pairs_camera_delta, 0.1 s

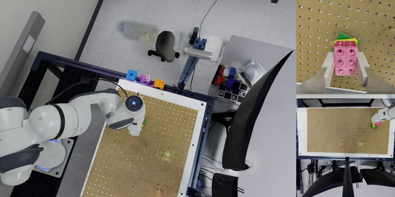R -54 116 1161, 0 29 96, -9 95 -29, 40. Camera 1236, 0 -29 -96

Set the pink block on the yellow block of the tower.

position x=+0 y=+0 z=+0 rotation rx=+0.0 ry=-0.4 rz=+0.1 grip=+39
